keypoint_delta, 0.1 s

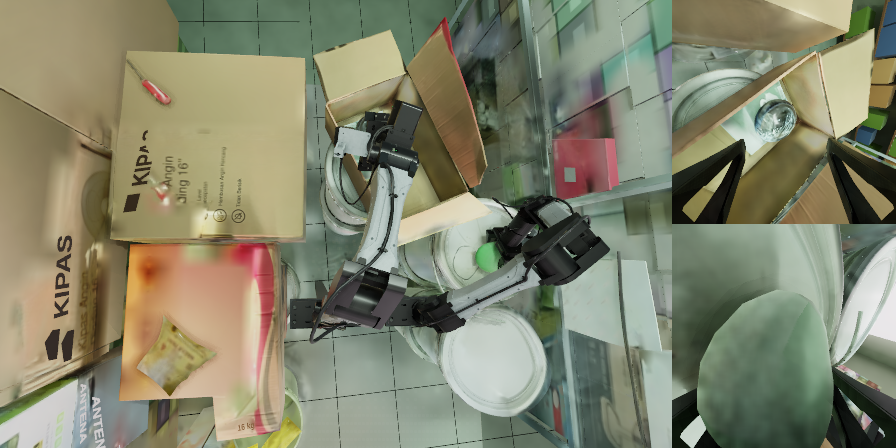R 616 940 12, -2 82 -57, 3 -57 -82, 82. L 145 702 304, -9 83 55, 5 -55 83, 86. Camera 1840, 9 99 12, 100 -9 0

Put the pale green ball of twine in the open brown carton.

R501451501505496490505502504 L500500500500503496500498504
